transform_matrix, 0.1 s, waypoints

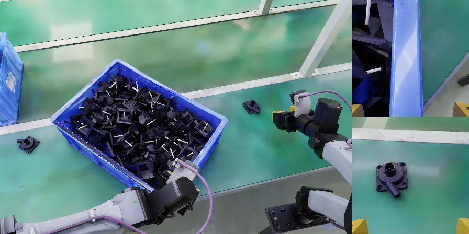R 320 -346 118, 85 12 -52, 14 -99 -1, 57. L 122 53 147, 52 -50 -69, -70 -72 -2, 57. Camera -132 127 909, 53 -10 -84, -19 -98 0
right matrix: 0.515 0.137 0.847 0.320 0.061 -0.991 0.123 -0.346 0.855 -0.011 -0.518 0.118; gripper: 0.057
left matrix: 0.487 -0.699 0.524 0.122 -0.493 -0.715 -0.496 0.053 0.721 -0.017 -0.693 0.147; gripper: 0.057

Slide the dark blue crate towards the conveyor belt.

right matrix: 0.520 0.141 0.843 0.320 0.064 -0.990 0.126 -0.346 0.852 -0.012 -0.524 0.117; gripper: 0.058
left matrix: 0.501 -0.699 0.511 0.122 -0.494 -0.715 -0.494 0.053 0.711 -0.005 -0.704 0.141; gripper: 0.017
